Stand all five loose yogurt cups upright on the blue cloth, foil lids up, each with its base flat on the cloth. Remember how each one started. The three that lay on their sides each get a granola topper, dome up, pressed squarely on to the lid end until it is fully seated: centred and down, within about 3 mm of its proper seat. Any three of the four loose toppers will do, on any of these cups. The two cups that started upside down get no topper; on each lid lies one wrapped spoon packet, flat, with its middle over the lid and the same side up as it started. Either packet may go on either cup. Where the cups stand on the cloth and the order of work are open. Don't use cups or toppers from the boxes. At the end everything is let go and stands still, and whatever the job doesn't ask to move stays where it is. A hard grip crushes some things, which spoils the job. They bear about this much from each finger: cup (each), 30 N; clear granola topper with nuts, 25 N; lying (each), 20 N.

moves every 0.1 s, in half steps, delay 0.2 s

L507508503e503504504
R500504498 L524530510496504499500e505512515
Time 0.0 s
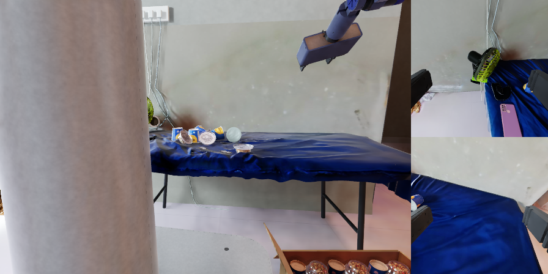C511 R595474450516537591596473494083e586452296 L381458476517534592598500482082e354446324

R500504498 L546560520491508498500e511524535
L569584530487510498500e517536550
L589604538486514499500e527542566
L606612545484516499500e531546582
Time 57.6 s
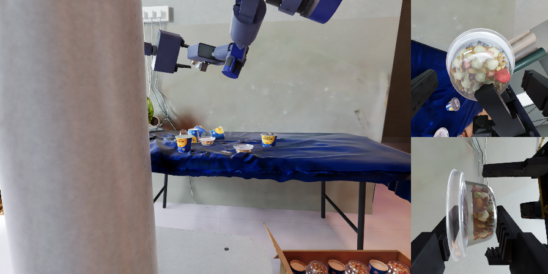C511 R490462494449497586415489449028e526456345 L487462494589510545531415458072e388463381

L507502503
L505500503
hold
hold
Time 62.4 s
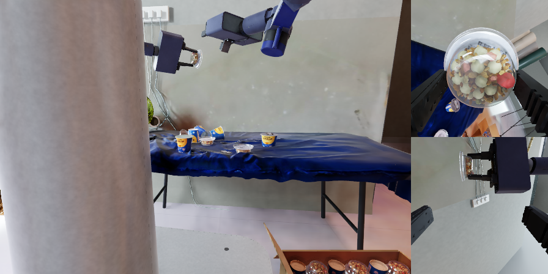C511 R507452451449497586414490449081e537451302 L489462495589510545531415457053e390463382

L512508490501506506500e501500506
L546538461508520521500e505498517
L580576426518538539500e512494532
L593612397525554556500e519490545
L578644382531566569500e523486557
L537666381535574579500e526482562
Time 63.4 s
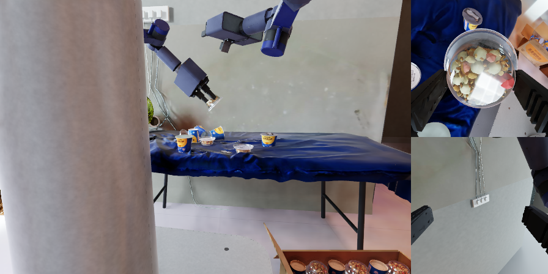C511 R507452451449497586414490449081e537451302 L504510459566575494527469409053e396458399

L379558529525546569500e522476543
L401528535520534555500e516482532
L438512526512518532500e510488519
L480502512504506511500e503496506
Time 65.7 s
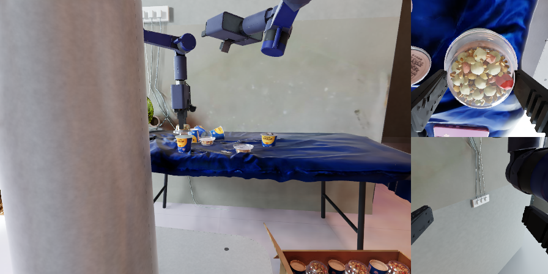C511 R507452451449497586414490449081e537451302 L479531463502600500490500400053e406450412

L502506500
L500506500
L500506500
L500508500
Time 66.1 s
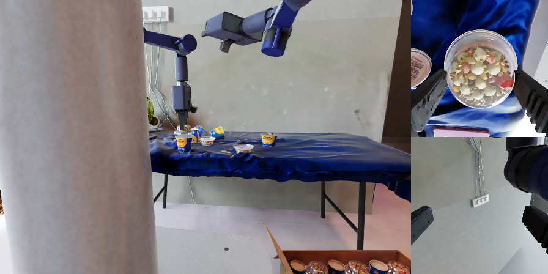C511 R507452451449497586414490449081e537451302 L479532463502600500490500400053e407449413

L500508500
L502508500
L502508500
L500506500e496498511
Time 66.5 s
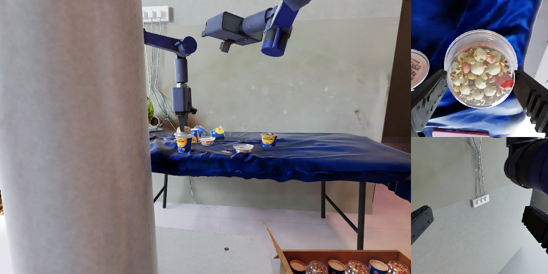C511 R507452451449497586414490449081e537451302 L479533463502600500490500400053e407449413

L500506500e494498511
L498506502
L500506500
L500506500
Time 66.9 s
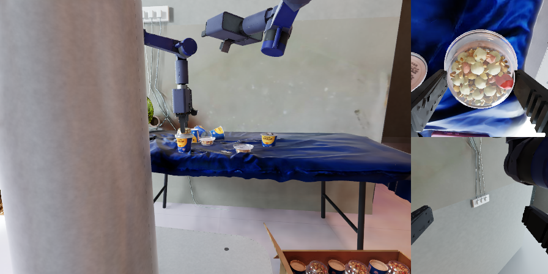C511 R507452451449497586414490449081e537451302 L480535463503600499490500401053e407449414

L500504500
L500504500
L500506500
L500506500
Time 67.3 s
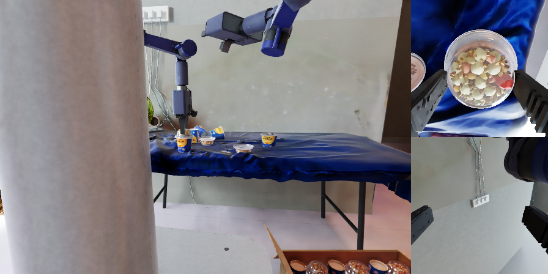C511 R507452451449497586414490449081e537451302 L480536463503600499490500401053e407449414

L500500500
L500500500
hold
hold
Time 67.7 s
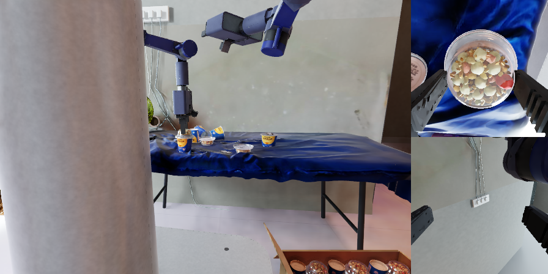C511 R507452451449497586414490449081e537451302 L480536463503600500490500401053e407448414

L500490500
L500478500
L498486500
hold
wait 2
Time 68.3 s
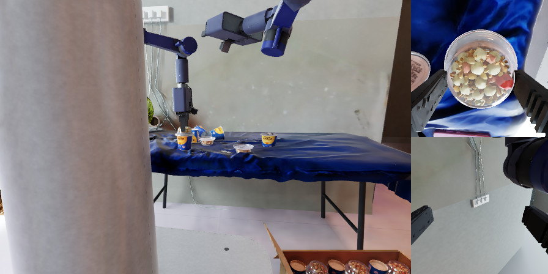C511 R507452451449497586414490449081e537451302 L480533463503600500490500401053e407449414

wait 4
L500504500
L502506500
L502506500
L500508500
L500508500
hold
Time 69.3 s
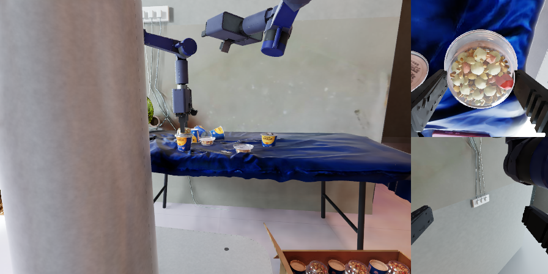C511 R507452451449497586414490449081e537451302 L480535463503600500490500401053e407449414

hold
hold
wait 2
L500500500500500502519
L500500500500500502519
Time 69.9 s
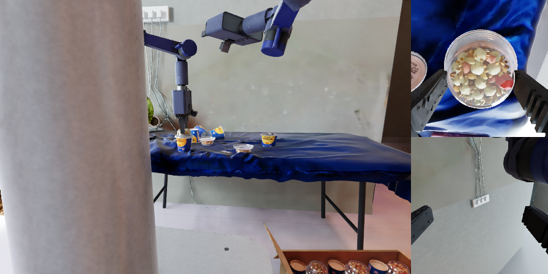C511 R507452451449497586414490449082e537451302 L479535463503600500490500400053e407448414

L500500500500500500510
hold
hold
hold
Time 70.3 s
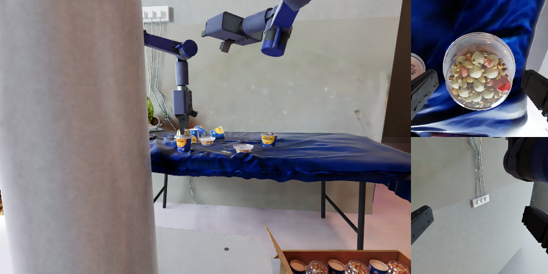C511 R507452451449497586414490449082e537451302 L480536463502600499490500401071e407449414

L500450500
L500402500
L462408515503492483500
L424430528504486469500
L438474516501490484500
L482496503
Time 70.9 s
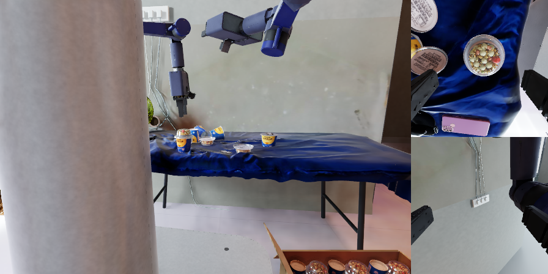C511 R507452451449497586414490449082e537451302 L476518466511599502493502400071e400452414

hold
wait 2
R498506502e500502502
R493520507500498490500e501504508
R486538515502498477500e503510518
